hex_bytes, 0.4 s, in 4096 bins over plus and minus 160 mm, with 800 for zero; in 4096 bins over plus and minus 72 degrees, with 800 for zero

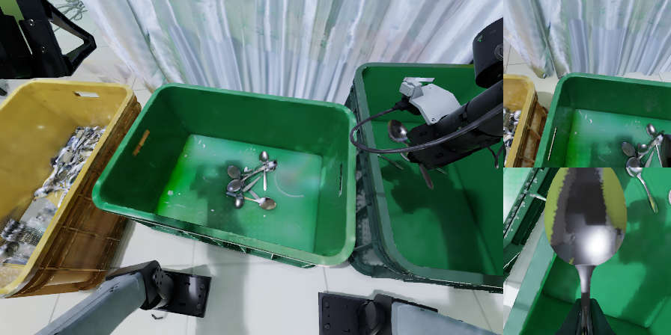R 288 346 201, 5 98 19, 94 -11 33, 5. L -257 131 252, 7 54 84, 100 0 -9, 98. Camera 653, -5 88 47, 100 6 0

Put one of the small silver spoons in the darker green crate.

6DD9F98927DD7C5990FFF800800800800800800000
